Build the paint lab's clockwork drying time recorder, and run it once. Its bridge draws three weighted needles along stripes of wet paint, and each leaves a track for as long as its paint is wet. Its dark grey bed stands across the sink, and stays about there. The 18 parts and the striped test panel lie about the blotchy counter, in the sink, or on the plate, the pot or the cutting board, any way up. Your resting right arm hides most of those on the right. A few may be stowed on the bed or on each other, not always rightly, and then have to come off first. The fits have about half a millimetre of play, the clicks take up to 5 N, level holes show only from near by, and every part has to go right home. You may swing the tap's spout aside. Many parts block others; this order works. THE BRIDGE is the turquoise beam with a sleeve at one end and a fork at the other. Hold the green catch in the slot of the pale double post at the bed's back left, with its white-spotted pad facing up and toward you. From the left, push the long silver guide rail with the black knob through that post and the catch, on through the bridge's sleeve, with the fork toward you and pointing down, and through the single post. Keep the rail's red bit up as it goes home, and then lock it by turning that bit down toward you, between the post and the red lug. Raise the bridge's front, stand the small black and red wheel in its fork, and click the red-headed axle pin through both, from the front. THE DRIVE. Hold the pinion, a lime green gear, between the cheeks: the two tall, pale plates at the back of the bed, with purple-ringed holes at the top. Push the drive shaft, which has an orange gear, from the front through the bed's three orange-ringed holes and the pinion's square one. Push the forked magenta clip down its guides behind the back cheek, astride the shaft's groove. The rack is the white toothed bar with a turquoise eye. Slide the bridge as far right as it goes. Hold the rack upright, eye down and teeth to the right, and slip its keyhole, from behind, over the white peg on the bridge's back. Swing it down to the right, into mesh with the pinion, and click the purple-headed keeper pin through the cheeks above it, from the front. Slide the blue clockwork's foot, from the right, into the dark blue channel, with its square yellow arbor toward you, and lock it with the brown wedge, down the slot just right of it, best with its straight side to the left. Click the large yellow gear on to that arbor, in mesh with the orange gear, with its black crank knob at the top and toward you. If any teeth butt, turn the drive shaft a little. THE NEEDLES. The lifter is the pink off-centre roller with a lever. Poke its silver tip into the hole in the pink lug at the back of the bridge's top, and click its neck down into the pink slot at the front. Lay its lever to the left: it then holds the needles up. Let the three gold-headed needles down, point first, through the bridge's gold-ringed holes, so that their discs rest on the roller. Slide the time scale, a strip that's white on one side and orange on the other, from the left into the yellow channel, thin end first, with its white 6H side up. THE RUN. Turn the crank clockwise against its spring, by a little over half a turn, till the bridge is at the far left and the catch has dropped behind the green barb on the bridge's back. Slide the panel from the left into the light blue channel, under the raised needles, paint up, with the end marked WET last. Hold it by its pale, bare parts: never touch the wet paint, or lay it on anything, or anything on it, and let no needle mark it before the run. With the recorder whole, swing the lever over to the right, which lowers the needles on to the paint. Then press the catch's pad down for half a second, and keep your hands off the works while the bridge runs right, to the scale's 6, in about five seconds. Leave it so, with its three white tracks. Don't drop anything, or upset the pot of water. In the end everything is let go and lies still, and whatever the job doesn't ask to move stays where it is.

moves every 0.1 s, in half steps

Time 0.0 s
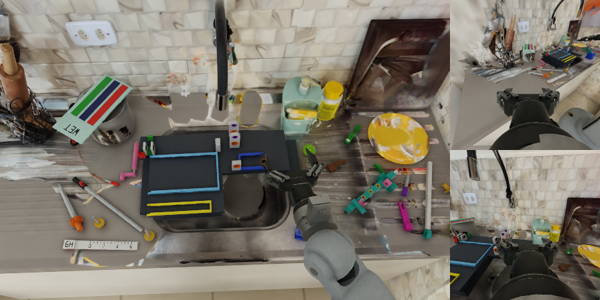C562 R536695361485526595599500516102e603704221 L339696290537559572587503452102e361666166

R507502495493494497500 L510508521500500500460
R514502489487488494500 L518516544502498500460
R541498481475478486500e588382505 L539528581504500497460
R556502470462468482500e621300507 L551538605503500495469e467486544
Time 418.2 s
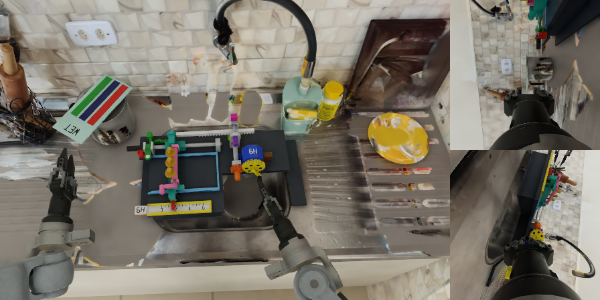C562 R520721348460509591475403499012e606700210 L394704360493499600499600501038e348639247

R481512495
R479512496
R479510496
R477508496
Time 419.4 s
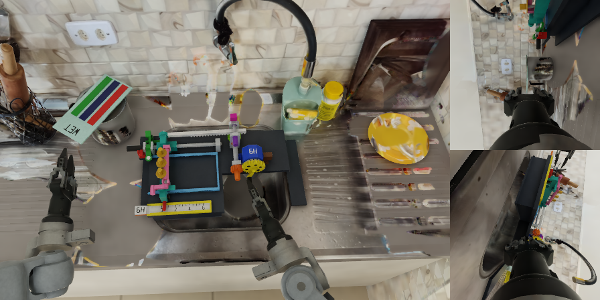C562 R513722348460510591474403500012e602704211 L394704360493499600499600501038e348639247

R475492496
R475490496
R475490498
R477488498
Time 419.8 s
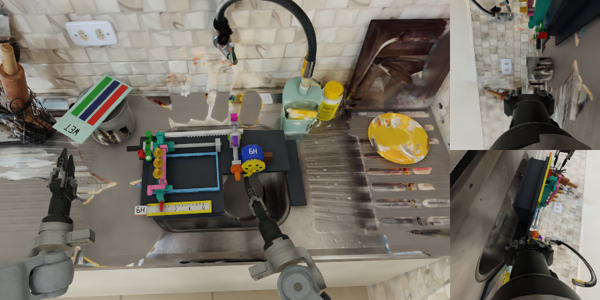C562 R511721348460511591474403500012e601705212 L394704360493499600499600501038e348639247

R481490497
R486492498
R486492498
R486492498
R486492498
R486492498
R486492498
R486492498
R489496498
R493498497
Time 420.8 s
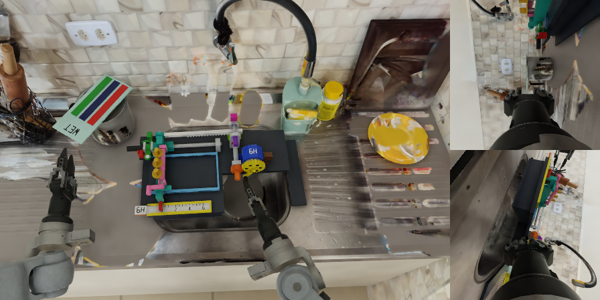C562 R510721348460511591474403500012e601705212 L394704360493499600499600501038e348639247

R500502498
R504504497
R506506499
R506506499
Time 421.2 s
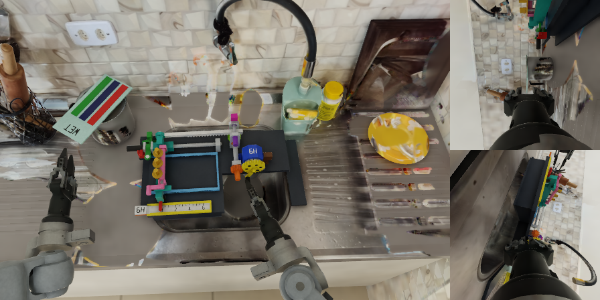C562 R512721348460510591475403500012e602704212 L394704360493499600499600501038e348639247

R506504499
R508504499
R504504499
hold
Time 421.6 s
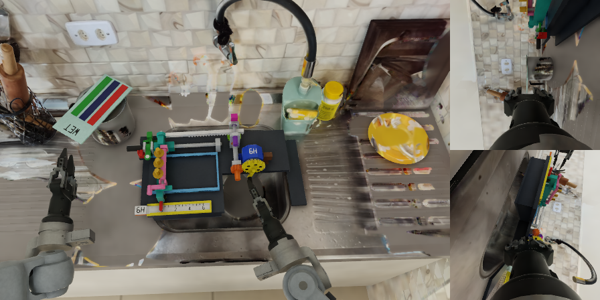C562 R513722348459510591475403499012e603704211 L394704360493499600499600501038e348639247

hold
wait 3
R500502500498498500515
R500502500500498500515
R500502500500500500512
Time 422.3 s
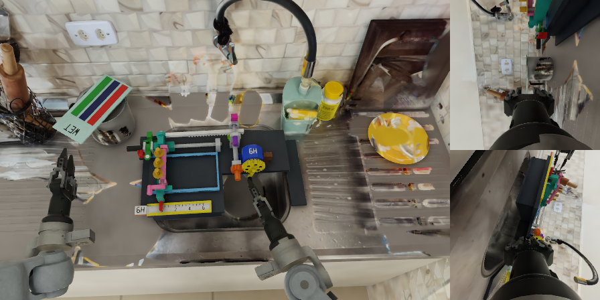C562 R514722348459511591475403500024e603703211 L394704360493499600499600501038e348639247

R496498499
R493496497
R495496497
R498498498
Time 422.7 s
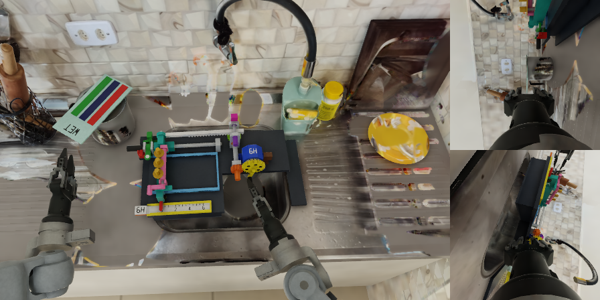C562 R513722348459510591475403500026e603703211 L394704360493499600499600501038e348639247

hold
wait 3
R504498487 L500502512500500500486
R510496474 L500502522500498500486
R524494451 L499500543500498500489
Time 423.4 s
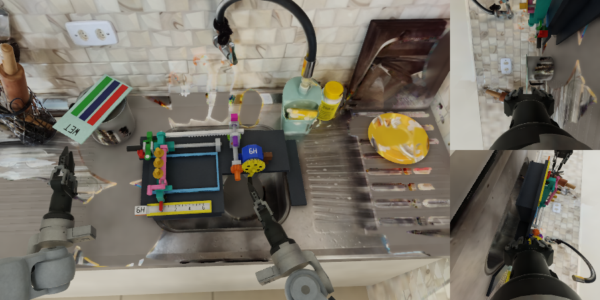C562 R515722344459510591476403500026e605700208 L394704364492500600500600500026e349639250

R533492433 L500500559
R527488445486500513500 L496500560e528482554
R516480467470500526500 L495502554500500502500e527480552
R508460490462500535500 L495500543
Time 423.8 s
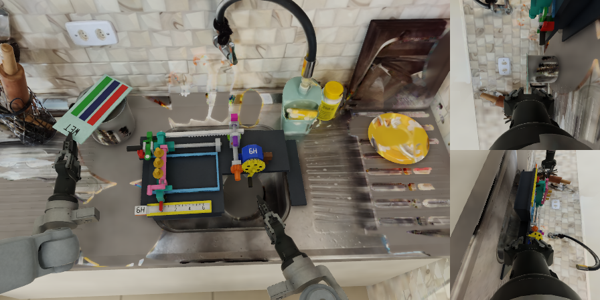C562 R519720335457519588490402516026e612690202 L394704375492499600500600501024e354637259

R504454501457502542500 L494502536
R506450509457506542500 L497500529
R506452509455510542500 L499500527e519486527
R506446513456514540500 L498502514e519484525
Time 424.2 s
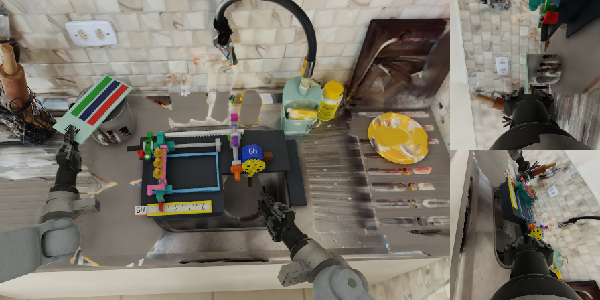C562 R520713334453536581523417551026e612690205 L393704380492499600500600501024e356635263

R507446515456514540500e489530541 L501498506
R507446515454518539500e488532557
R509448517454522537500
R505448517455524534500 Le513484516
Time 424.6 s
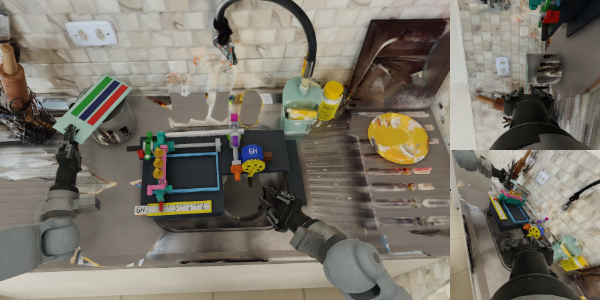C562 R519704336450549571550450570026e611693216 L393704380492499600499600501024e358634265

R509450519453526533500 Le518480519
R533472513438534527500e606206595
R554472517424546530500e568234573
R577474523427552525500e541266548
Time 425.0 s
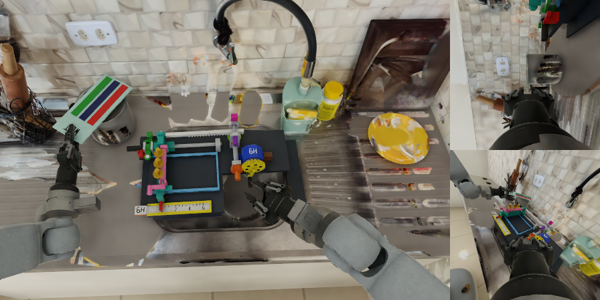C562 R510698335442555560557474578026e623666232 L394704380492499600499600501024e359632266

R592474526427558525500e523282528 Le515484518
R600476527440556519500e515324503 Le515484518
R604478528452552515500e512358486
R600480527462548513500e510392474
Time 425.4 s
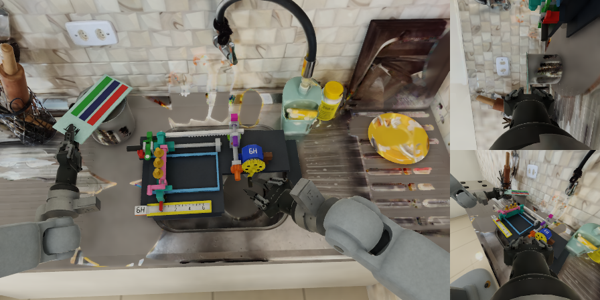C562 R512697336445564554566493575026e625649238 L394704380492499600499600501024e361631268

R585482524473538509500e507426470
R562484520487526504500e504458475
R533488515496512501500
R511496504
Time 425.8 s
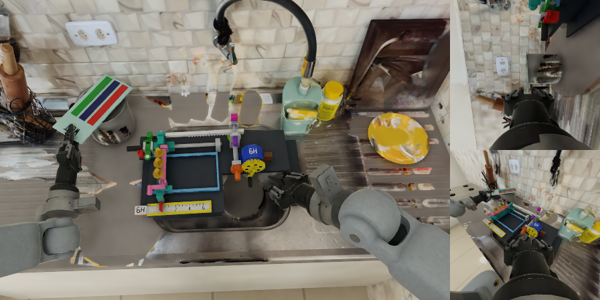C562 R521695338451567555576502565026e625641235 L393704380492499600499600501024e361630268

R505498503
hold
hold
R502498502
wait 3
L500500500500500500476
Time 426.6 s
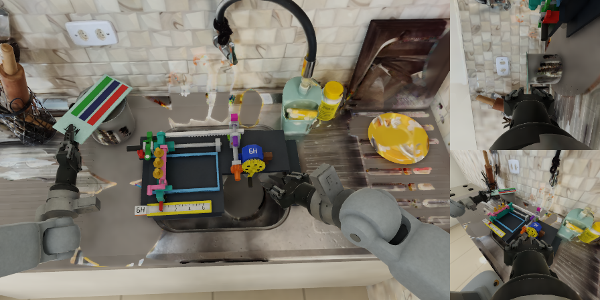C562 R522695338451567556576501565026e625640235 L393704380492499600499600501020e361630268

L500500500500500500476
L500500500500500500485
hold
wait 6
L500490500
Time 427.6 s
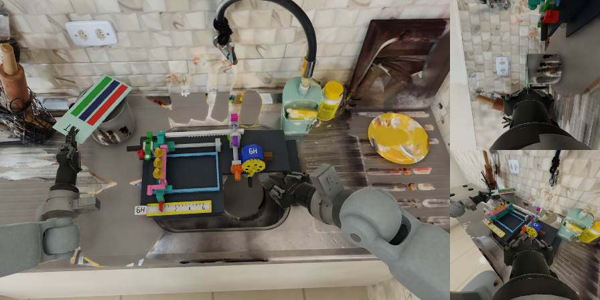C562 R522695338451567556576501565026e625640235 L393704380492500600499600500004e361629268

L500480500
L499464492500510502497
L497458484500518502497e485452460
L486466466500536500497e472448434
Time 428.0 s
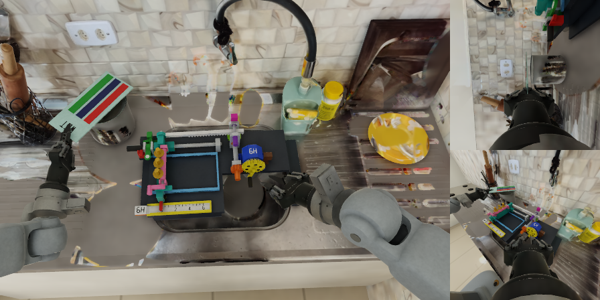C562 R522695338451567556576501565026e625640235 L394697378505499600499600501004e358623262

L488476453500556500497
L463492441500558502497
L459494440500558502497
L454502435500556502497e465530437
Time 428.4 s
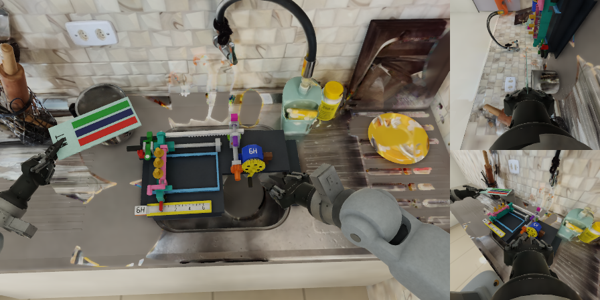C562 R522695338451567556576501565026e625640235 L394696364550500587500600500004e353619249

L449508432503556504497e465552451
L450528436502544502497
L456538447503532504497
L475560452500522502497e495558515
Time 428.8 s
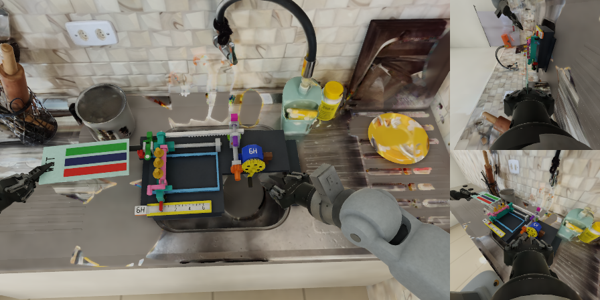C562 R522695338451567556576501565026e625640235 L388703350575500566498600501004e349629247

L485572460500514502497e496562513
L501558473502506498497
L516546487
L537526504
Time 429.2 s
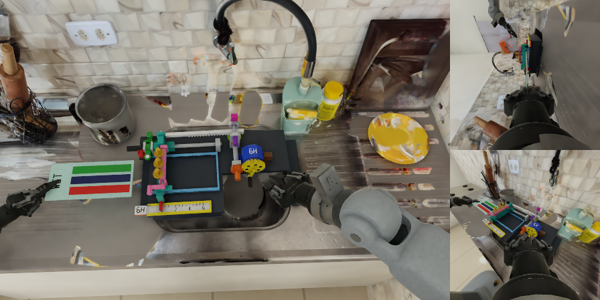C562 R522695338451567556576501565026e625640235 L389715345578501563498600501004e349638250

L546520510e498520500
L542512509e494518491
L527506503
L513502502
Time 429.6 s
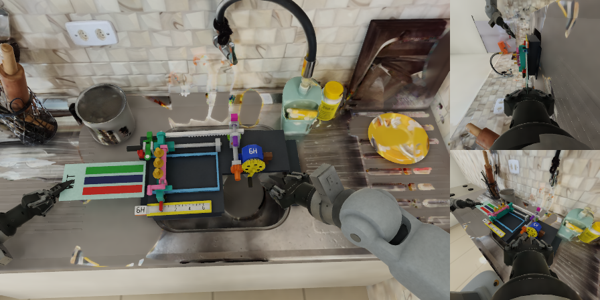C562 R522695338451567556576501565026e625640235 L396718346578500562498600502004e349640250

L505498503
L501496504
L501496504
hold
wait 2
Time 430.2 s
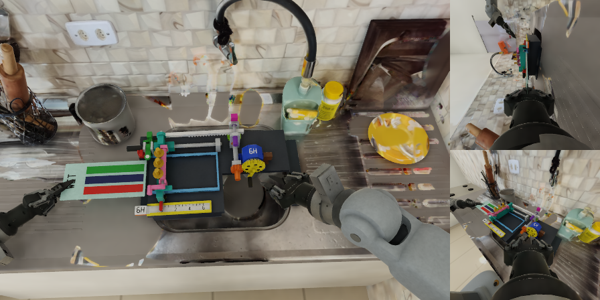C562 R522695338451567556576501565026e625640235 L396718346578500563499600502004e349640250

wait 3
L505498503500502502497
L509498506
L510496508499500504497
L508496509e493498483
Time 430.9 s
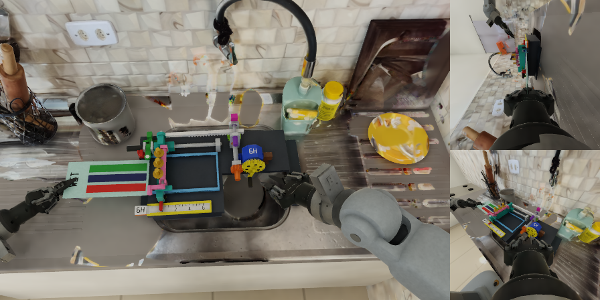C562 R522695338451567556576501565026e625640235 L398718348578502562496600501004e349639250

L505492507e493502481
L509494505498500502497
L509494503
L508496501
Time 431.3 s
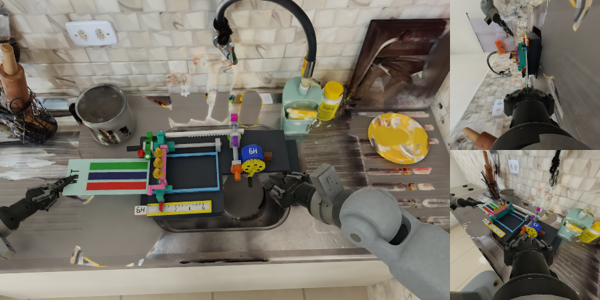C562 R522695338451567556576501565026e625640235 L398717349578504563495600501004e348639247

L508500497
L508500497
L508500497
L508500497
L508498497
L508498497
L508500497
L510500496
L511498494
L511498494
L511500496
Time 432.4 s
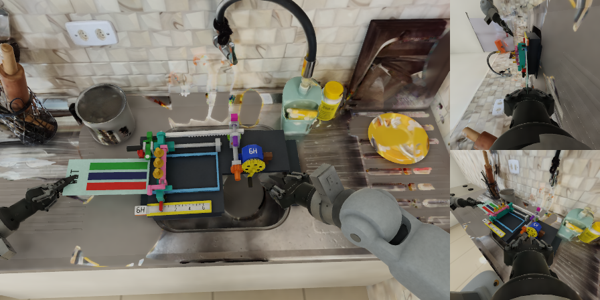C562 R522695338451567556576501565026e625640235 L398717349577504563495600501004e348639247

L511500496
L510500496
L510498496
L511498496
L511498496
L511498496
L513498494
L515498493
L513500494
L513500494
L513500494
L513500494
L513500494
L513500494
L513500494
L513500494
L515500493
L517500491
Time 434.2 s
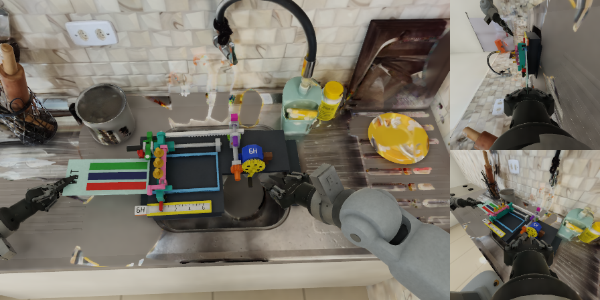C562 R522695338451567556576501565026e625640235 L398717349577504564494600501004e348639247

L517500491
L517500493
L517500493
L517500493
L517500493
L517500493
L517500493
L517500493
L513500494
L507500495500502498497
L503502495500500498497
L500502498
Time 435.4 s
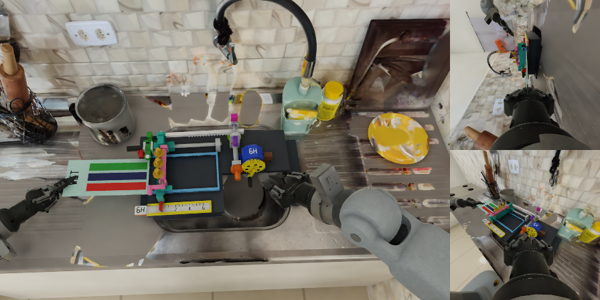C562 R522695338451567556576501565026e625640235 L398717348577503564495600501004e348639247

L496500503500498498497
L496500503
hold
hold
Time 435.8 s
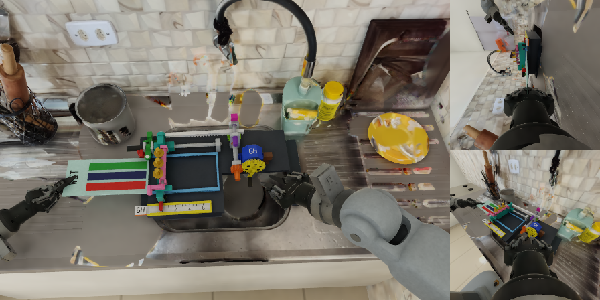C562 R522695338451567556576501565026e625640235 L397717349576503565496600500004e348640247

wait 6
L500500502
L500502502
hold
hold
hold
hold
L504502501
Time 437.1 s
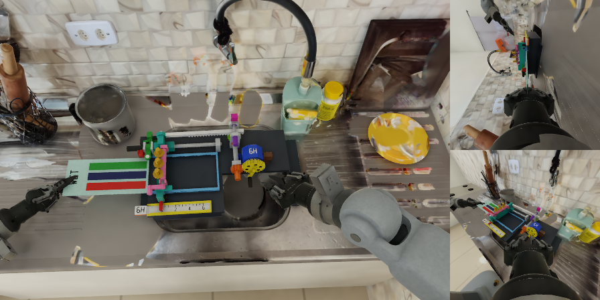C562 R522695338451567556576501565026e625640235 L397718349576503565496600501004e348640247

L506502501
L508504501
L510508498
L510508498
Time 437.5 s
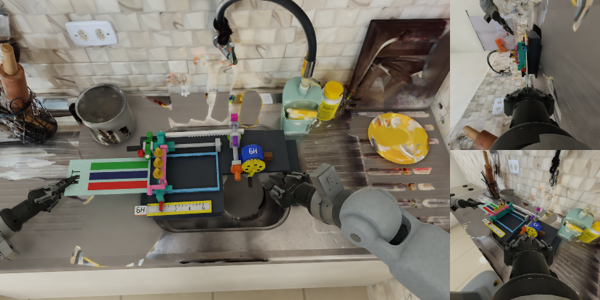C562 R522695338451567556576501565026e625640235 L398718349576503565496600501004e348640248

L510506498
L512506498
L514506500500500498497
L514506500
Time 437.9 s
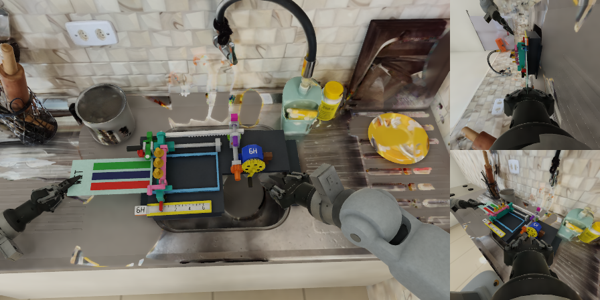C562 R522695338451567556576501565026e625640235 L400719349576502565497600501004e349640249

L512504498e497508494
L514504498e497508492
L514504498
L514504498
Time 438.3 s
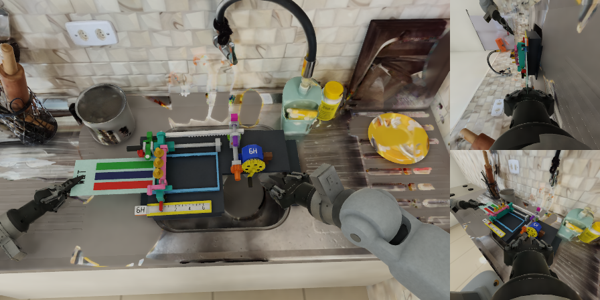C562 R522695338451567556576501565026e625640235 L402719350576501565497600501004e348641248

L516504497
L518504499
L518504499500502498497
L516504497
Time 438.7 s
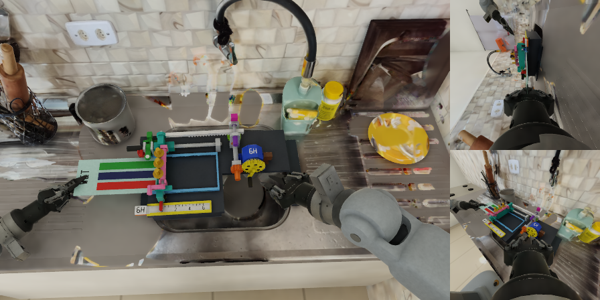C562 R522695338451567556576501565026e625640235 L404719350576501565498600501004e349641249

L514502498
L516502499
L520502499
L516502497
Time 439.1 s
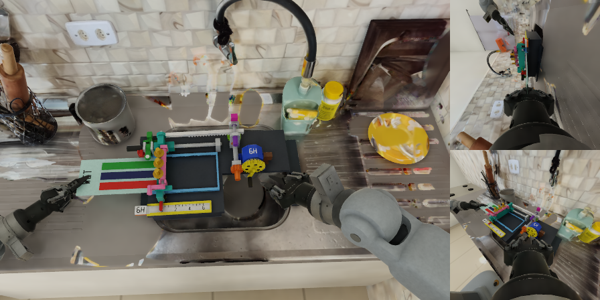C562 R522695338451567556576501565026e625640235 L406719350576501565498600501004e349641249

L516502497
L518502499
L520502499
L514502498
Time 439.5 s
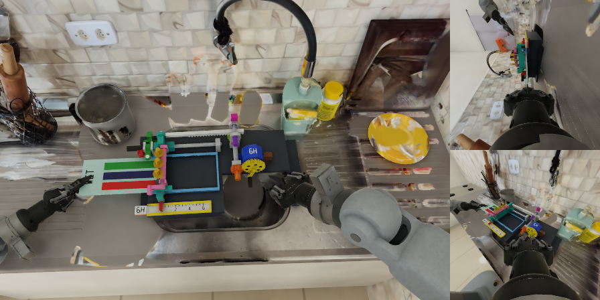C562 R522695338451567556576501565026e625640235 L407719350576501565498600501004e349641250

L510502498e497508496
L508502497e497508496
L500500500
hold
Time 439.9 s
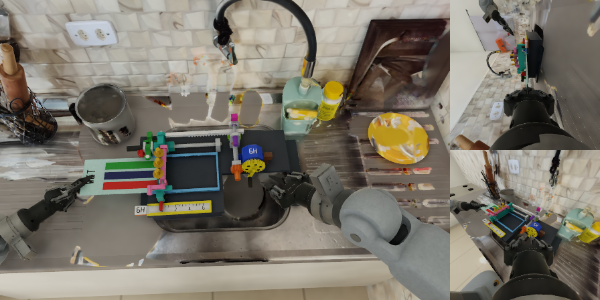C562 R522695338451567556576501565026e625640235 L408719350576501565498600501004e349642249

hold
hold
hold
L506502499500498500497
L510502498
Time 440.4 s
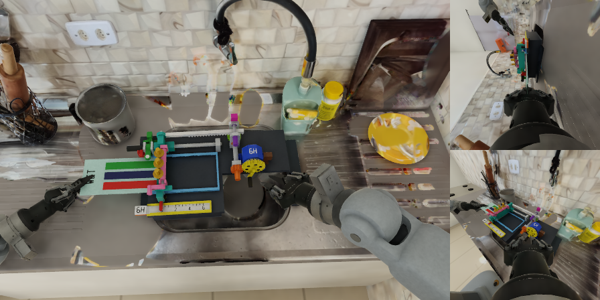C562 R522695338451567556576501565026e625640235 L408719350576501565498600501004e349642249

L510502498
L510502498
L514502498
L514502498502500500497
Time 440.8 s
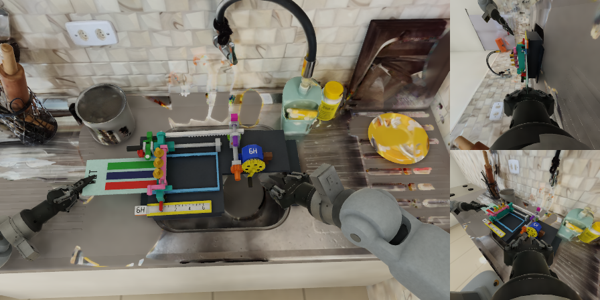C562 R522695338451567556576501565026e625640235 L409720350575500566498600501004e349642249

L514502498
L518502499
L520500499
L522500498
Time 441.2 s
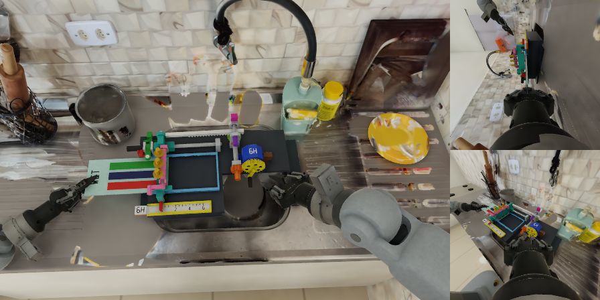C562 R522695338451567556576501565026e625640235 L411720350575500566498600502004e349642250

L522500498
L522500498
L518500499
L518500499
